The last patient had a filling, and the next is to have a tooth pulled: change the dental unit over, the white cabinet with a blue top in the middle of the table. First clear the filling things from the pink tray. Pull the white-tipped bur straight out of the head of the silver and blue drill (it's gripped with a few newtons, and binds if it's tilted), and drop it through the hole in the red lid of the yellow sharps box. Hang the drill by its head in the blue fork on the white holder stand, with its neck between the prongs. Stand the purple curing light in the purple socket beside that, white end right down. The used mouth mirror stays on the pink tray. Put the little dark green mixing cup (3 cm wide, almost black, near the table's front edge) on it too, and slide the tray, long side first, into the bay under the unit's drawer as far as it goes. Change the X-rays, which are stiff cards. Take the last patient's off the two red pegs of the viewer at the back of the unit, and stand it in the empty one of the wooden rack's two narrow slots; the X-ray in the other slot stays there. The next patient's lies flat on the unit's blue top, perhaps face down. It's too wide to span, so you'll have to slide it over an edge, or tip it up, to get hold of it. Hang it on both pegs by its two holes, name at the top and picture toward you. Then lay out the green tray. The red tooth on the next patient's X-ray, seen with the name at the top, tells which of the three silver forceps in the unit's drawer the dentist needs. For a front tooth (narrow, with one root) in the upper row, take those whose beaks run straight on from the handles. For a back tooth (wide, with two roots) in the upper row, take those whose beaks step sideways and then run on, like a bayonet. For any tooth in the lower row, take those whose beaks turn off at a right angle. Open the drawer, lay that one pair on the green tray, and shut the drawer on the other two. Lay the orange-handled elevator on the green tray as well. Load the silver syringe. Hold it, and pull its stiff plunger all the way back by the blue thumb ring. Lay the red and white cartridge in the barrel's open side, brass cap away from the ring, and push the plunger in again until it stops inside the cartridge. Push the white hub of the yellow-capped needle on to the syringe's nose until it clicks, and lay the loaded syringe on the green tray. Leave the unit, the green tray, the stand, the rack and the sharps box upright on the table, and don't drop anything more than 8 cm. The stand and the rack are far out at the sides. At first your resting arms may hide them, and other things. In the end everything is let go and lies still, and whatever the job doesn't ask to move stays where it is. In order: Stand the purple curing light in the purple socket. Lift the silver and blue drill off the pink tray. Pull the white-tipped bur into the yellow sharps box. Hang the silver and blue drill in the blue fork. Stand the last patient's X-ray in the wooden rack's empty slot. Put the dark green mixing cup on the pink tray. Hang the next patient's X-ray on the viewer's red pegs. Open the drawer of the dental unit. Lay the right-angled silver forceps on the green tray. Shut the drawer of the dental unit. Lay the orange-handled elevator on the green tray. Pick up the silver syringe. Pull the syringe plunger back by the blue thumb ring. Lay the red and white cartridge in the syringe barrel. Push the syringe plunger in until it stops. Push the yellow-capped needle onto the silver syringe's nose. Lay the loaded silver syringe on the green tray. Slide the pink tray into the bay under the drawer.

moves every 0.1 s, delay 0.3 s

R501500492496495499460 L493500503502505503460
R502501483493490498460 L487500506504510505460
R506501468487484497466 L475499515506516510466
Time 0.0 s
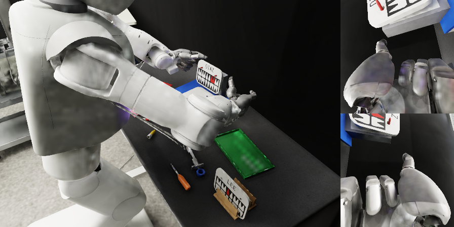C539 R568658481502505600419442505094e514609373 L538660548592517464524549584094e420605540

R507501456481478497479 L465500518507522516480
R509499447475477499494 L458497524508523521494
R508499444471477500500 L454496523509523524500
R508497445470480500500 L454495523510521526500
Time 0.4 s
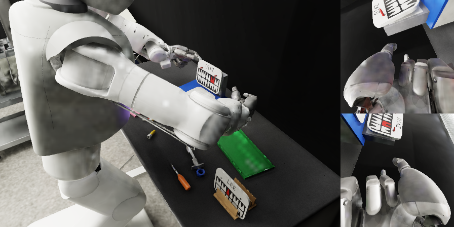C539 R569659471482521596417444496035e516601367 L529661551579531448535547581035e415597545

R506497448469483501500 L455495522511519528500
R505496451467484500500 L457493520512517529500
R504495454466485499500 L459493519513515529500
R502494458466486499500 L461493517515514530500
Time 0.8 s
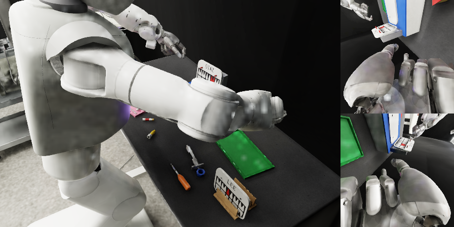C539 R571659447453558566419441495030e517587360 L509661560539563433543552574031e409583550

R502494460466487498500 L463493515516513530500
R502494463467488498500 L466493513515512528500
R501494465468489498500 L467493512514512527500
R500495471473491498500 L473494510512510522500
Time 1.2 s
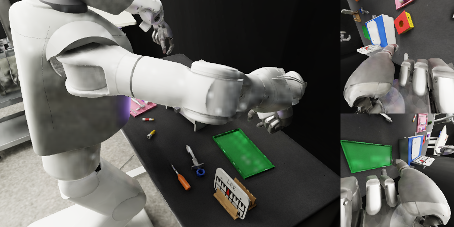C539 R572658427444581515419442508030e519579363 L490659567489583445534555576031e411573549

R500496476478492498500e504481522 L479495508511507518500e521481490
R500497483484494499500e503480521 L484497505507505513500e520481489
R502495492490496499500 L493495503505504508500
R500499495495498500500 L496499501502502504500
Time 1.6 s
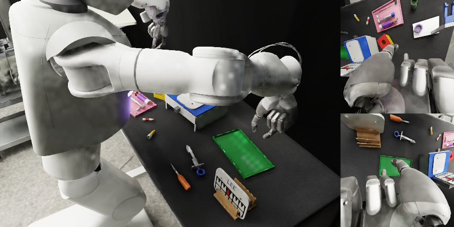C539 R573657413447580474415450519030e520574370 L478656572453581465527551581031e416568547

R500500499
hold
hold
hold
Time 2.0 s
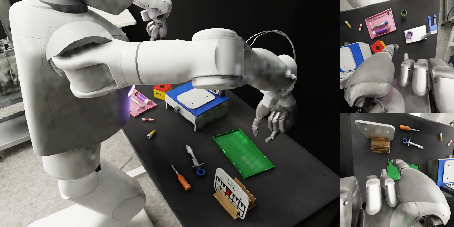C539 R573656408450575457414454522030e521569376 L473656573441576474525548584031e422563545

L499505495497500496500
L498511490493499491500
L496520483488497483500
L495527476484497476500e462505512
L491533469484497470500e450512512
L490536462486498465500
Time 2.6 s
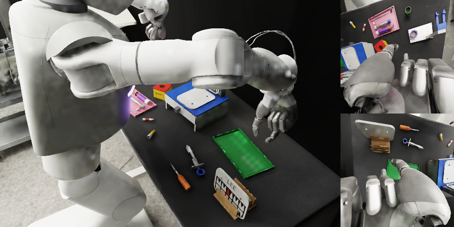C539 R573656408450575457414454522030e521569376 L473659570449580467530552580031e416565547

L485537459492500465500
L483536458498502467500
L482532458504506469500
L481530458508508471500
